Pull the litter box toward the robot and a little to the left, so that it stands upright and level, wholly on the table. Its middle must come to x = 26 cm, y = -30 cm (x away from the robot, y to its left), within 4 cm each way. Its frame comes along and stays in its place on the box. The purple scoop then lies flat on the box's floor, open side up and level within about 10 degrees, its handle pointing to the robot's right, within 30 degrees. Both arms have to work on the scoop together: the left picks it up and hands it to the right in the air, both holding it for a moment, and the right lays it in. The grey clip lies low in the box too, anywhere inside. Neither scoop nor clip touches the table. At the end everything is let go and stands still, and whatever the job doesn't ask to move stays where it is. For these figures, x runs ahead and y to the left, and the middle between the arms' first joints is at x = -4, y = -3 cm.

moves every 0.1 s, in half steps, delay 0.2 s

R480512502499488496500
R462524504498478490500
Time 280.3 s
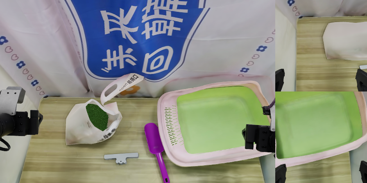C563 R591660295505589545600498493090 L413657308503586551600499496090

R423548505495458485494
R395558507494444483494
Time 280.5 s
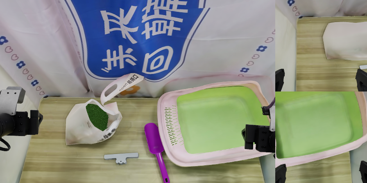C563 R589662295503590543600498496090 L413657308503586551600499496090

R377566507494434481492
R373570508494432481495
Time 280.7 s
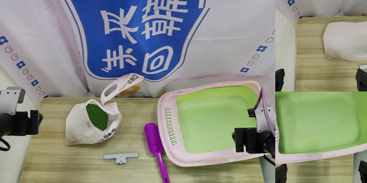C563 R579668295499592540599496512085 L413657308503586551600499496090

R369574509494430481493
R367578511494430483495
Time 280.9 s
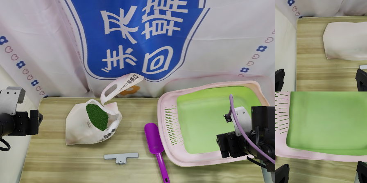C563 R565676294494594534592492537080 L413657308503586551600499496090

R367584511492428481493
R365584509492426483495
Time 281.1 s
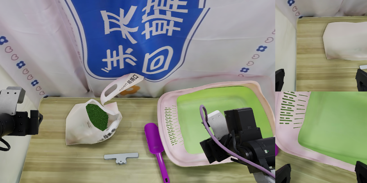C563 R553683293491595529583491556075 L413657308503586551600499496090

R364584508490426484493
R364584506490424484495
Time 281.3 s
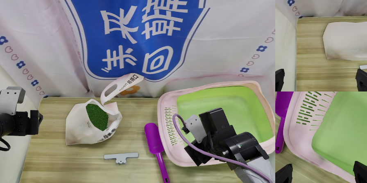C563 R545688293491597524573490568072 L413657308503586551600499496090

R366584503488426484493
R364578504489424486495
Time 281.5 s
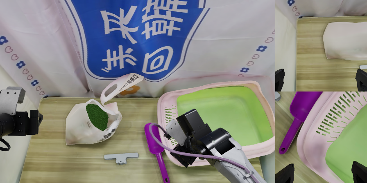C563 R531699292492599515553492585067 L413657308503586551600499496090

R360572506489428488493
R359572503489428488495
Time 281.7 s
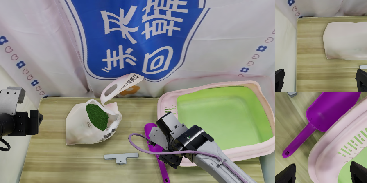C563 R520706292495599509535494593063 L413657308503586551600499496090

R367572501489436488494
R376570497488442490500
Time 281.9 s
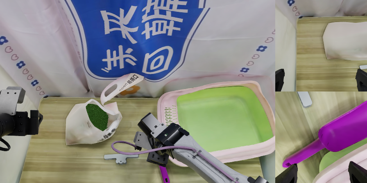C563 R509713292497600505517496598059 L413657308503586551600499496090

R407552496490458492500
R430538497493472495500
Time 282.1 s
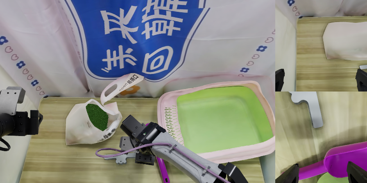C563 R501718293499600503506497600057 L413657308503586551600499496090

R465516491493484495500
R488504490493492497500
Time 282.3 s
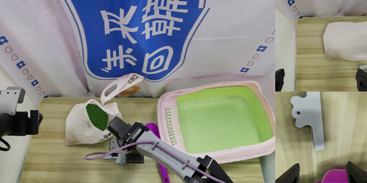C563 R493722294499600503498497600057 L413657308503586551600499496090

R501500487493494497500
R503502487493496495500
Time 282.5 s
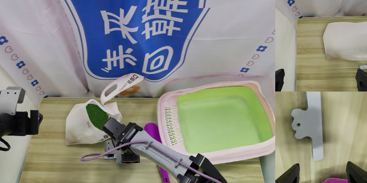C563 R491723294499600503496497600057 L413657308503586551600499496090

R503502487493496497500
R503502487493498497500
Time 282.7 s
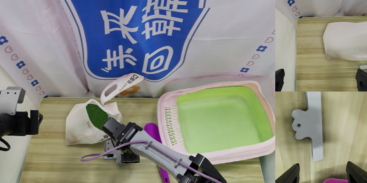C563 R492723294499600502495498600057 L413657308503586551600499496090

R502502489495498497500
R500502492
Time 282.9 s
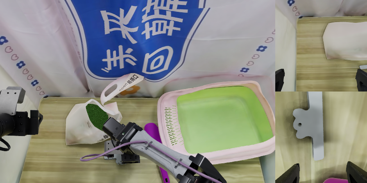C563 R492723293499600501495498600057 L413657308503586551600499496090

R499502496
hold
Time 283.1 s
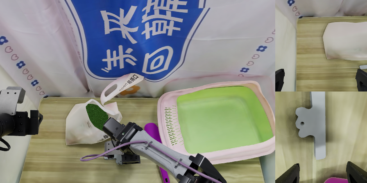C563 R492723293500600500494500600057 L413657308503586551600499496090

hold
hold
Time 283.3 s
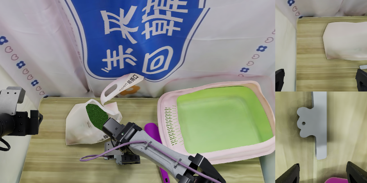C563 R492723292500600500494500600057 L413657308503586551600499496090

hold
hold
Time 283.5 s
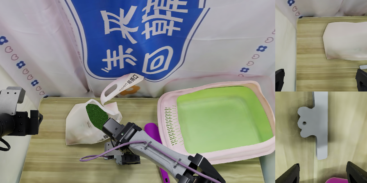C563 R492723292500600500494500600057 L413657308503586551600499496090

R493520506503498503500
R490542508505498505500
R493558506503498505500
R500568500
R504562499500500500500
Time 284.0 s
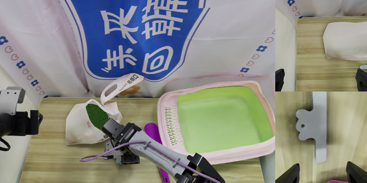C563 R491728293499600501493499600057 L413657308503586551600499496090

R502552500
R502538500500500500500
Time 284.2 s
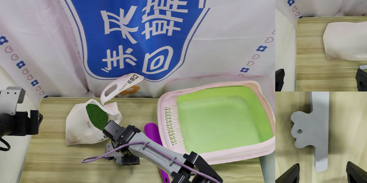C563 R492731292500600500493500600057 L413657308503586551600499496090

R506530499
R506522499
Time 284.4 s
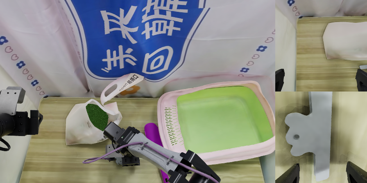C563 R491734293500600500493500600057 L413657308503586551600499496090

R507518496
R507514496
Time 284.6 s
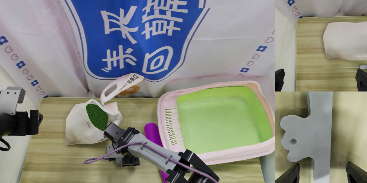C563 R491735293499600500493499600057 L413657308503586551600499496090

R507512496
R509512496
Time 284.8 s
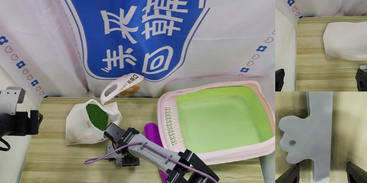C563 R491736293499600501493499600057 L413657308503586551600499496090

R509512496
R507508496500500498460
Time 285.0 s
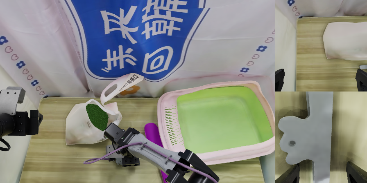C563 R491736293499600501493499600057 L413657308503586551600499496090

R507506496500500498460
R508506498499500496462
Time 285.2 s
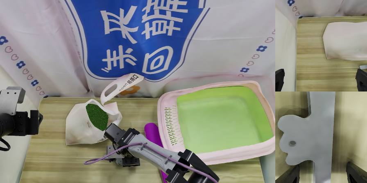C563 R492736292499600500493500600031 L413657308503586551600499496090

R508506498499502496478
R508506498499502496478
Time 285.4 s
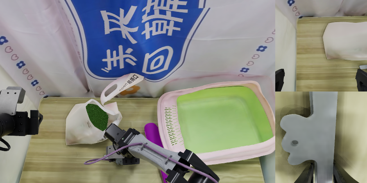C563 R492736292499600500493500600023 L413657308503586551600499496090

R506506499500502498478
R522482497497500495490
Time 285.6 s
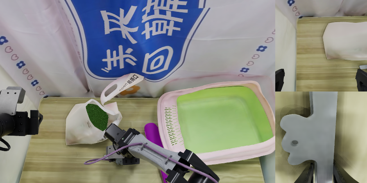C563 R492736292499600500492500600023 L413657308503586551600499496090

R535460492494498491490
R552418493493498489490
R565378490493498489490
R562346503
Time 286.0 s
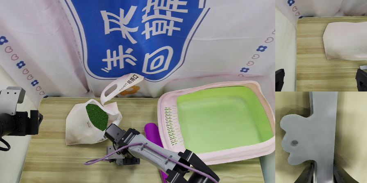C563 R495734290503600496491504600023 L413657308503586551600499496090

R548328514505500503490
R526348523510500510490
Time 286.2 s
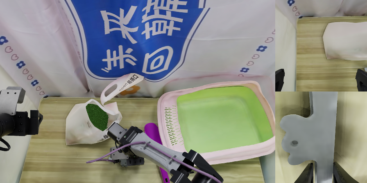C563 R500725290505600495492506600023 L413657308503586551600499496090

R515378521511500512490
R509418514508500508490
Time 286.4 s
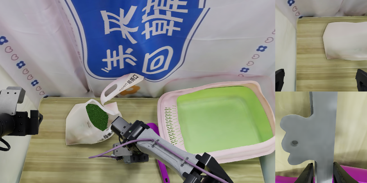C563 R501717292503600496492504600023 L413657308503586551600499496090

R504444509505500505490
R502454508507500505490
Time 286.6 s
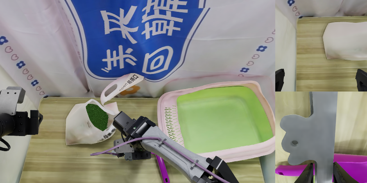C563 R502713293502600497492503600023 L413657308503586551600499496090

R498454511508500507490
R496456511508500507490
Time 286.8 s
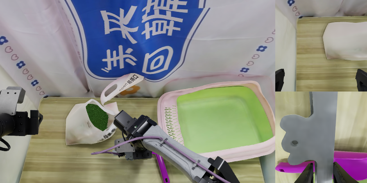C563 R503713292503600496492504600023 L413657308503586551600499496090

R496454511508500507490
R496458511508500507490
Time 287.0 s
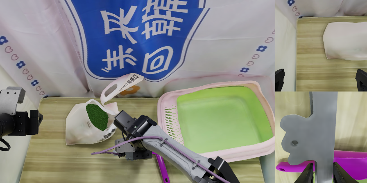C563 R503712292503600497492504600023 L413657308503586551600499496090

R500468508507502505490
R501484504
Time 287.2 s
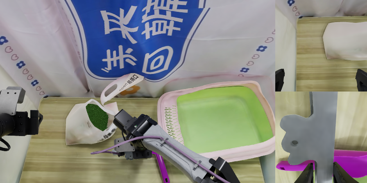C563 R502709293501600498492502600023 L413657308503586551600499496090

hold
R500506500
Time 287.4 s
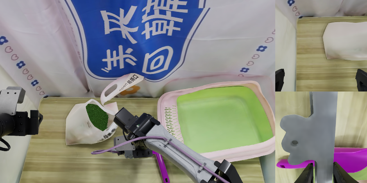C563 R502706293500600500492500600023 L413657308503586551600499496090

R498506500
R498506500
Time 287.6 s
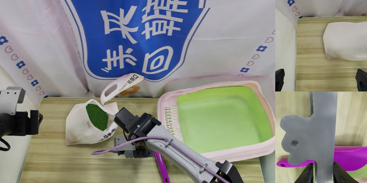C563 R503706294500600500492500600023 L413657308503586551600499496090

R498506500
R498506500
R498506500
R498506500
R498506500
R498506500
R524500507498494500490
R550496513498490500490
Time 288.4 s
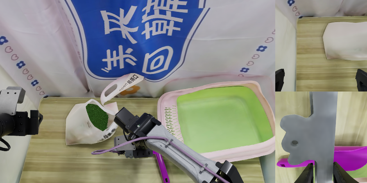C563 R503706294500600500493500600023 L413657308503586551600499496090

R595486522498488500490
R631470526500486500490
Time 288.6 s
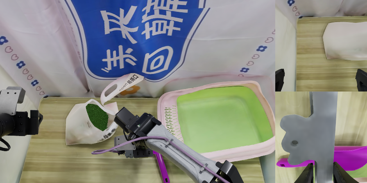C563 R505707295500600499492501600023 L413657308503586551600499496090

R648454531503484503490 L514510497504488499500
R653452534503482503490 L529520494506476499500
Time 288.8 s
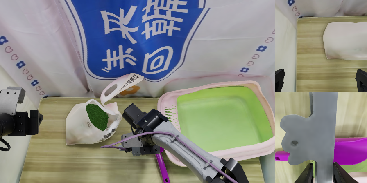C563 R518706299501600498493502600023 L413657308503586551600499496090

R654468531502482502490 L567540479509468496493
R656484527500480498490 L592548469513462495493
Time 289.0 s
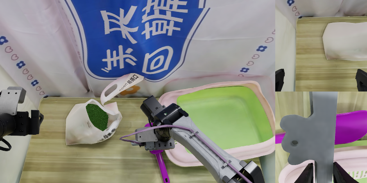C563 R528702302500600501493499600023 L415660308503586550600498497090

R656502527500480498490 L610558461515462493492
R653512534502480500490 L613562463516460490495
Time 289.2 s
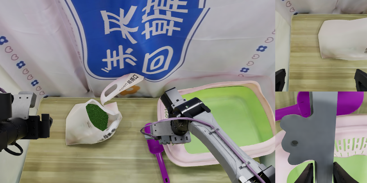C563 R541701306500600501493499600023 L425665304502586550600498499083

R647532537504482499490 L615566466516460488493
R641548543506482501490 L618566468516460488495
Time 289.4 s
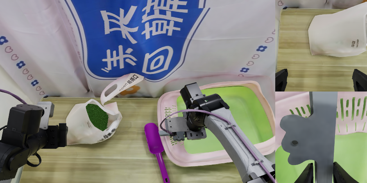C563 R555702310500600501493499600023 L437671299502586551600497500079

R616566536504484499490 L622566469516460488493
R599582531502486500490 L624570468514462489495
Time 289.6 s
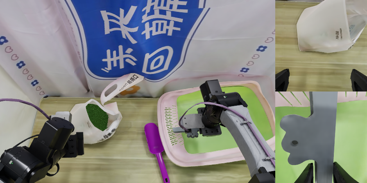C563 R568703313500600503493497600023 L449677295502585552600496502075

R551592515500486500490 L624574466512464489493
R513590503502486500490 L621574463512468489495
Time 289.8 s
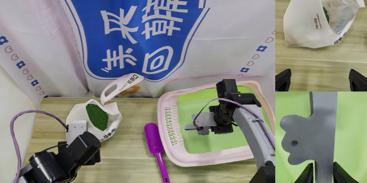C563 R578709316501600504494496600023 L461684290501585553600495505070

R490590494502488500490 L621576463512470491493
R486592491502490500490 L622574461513472493495
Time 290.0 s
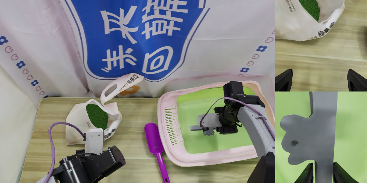C563 R581716316501600503492497600023 L472691286500585553599495509066

R489586488498492500490 L627566464513474493493
R493578485496494501490 L631560463514476491495
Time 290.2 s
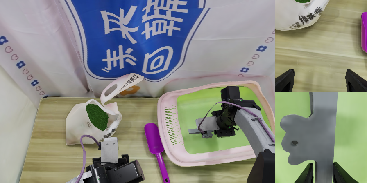C563 R580724315501600503490497599023 L486702280497585553599496513061

R493560489498494500490 L627560462513476493493
R495548487498494500490 L622564461514478497500
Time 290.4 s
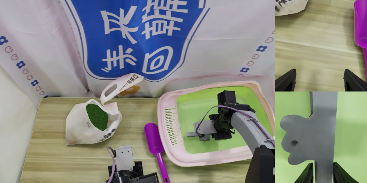C563 R580728314501600502490498599023 L495707277496584554599494516058

R495538485496494501490 L615564462513480501494
R494532481494494501490 L602562463511484506500
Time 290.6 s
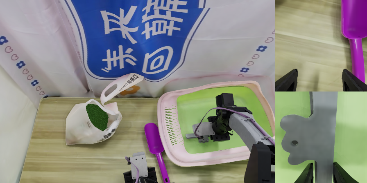C563 R580732314501600503490497599023 L511715272497584555598491520052

R494526481494494501490 L574546473511488506500
R494520481492496502490 L549532483510492508500
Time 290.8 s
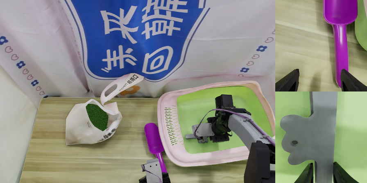C563 R580733314501600503490497599023 L519719269497583555597489522050

R494516481492496502518 L509512496510494510500
R494516483492496502518 L489502505511496512500
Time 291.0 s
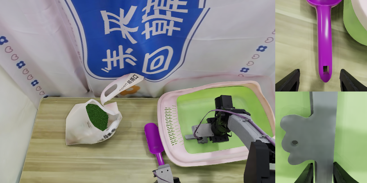C563 R580734313501600503490497599023 L528724266497583555596487524050

R494514483494496501516 L475496508509498514500
R494514483494496501500 L475496508509498514500
